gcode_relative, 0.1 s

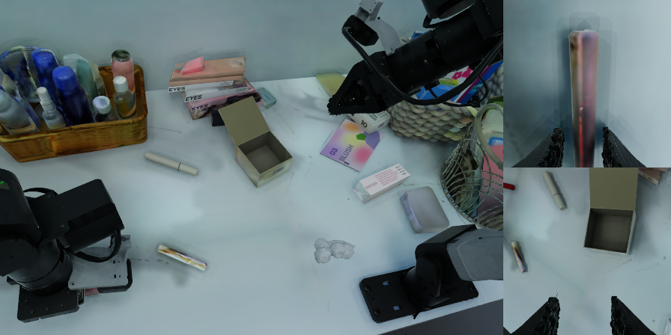R 229 -266 231, 26 50 -82, 48 -81 -34, 36. L 103 148 13, 0 1 -100, -100 -2 0, 28. Camera -86 -8 574, 53 -24 -81, -23 -96 13

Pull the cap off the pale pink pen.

T1 G91 G1 X-3.2 Y12.9 Z-5.2 A1.5 B0.4 C2.2 S35.4
T2 G91 G1 X0.2 Y-0.3 Z-0.1 A0.0 B0.0 C0.0 S23.6
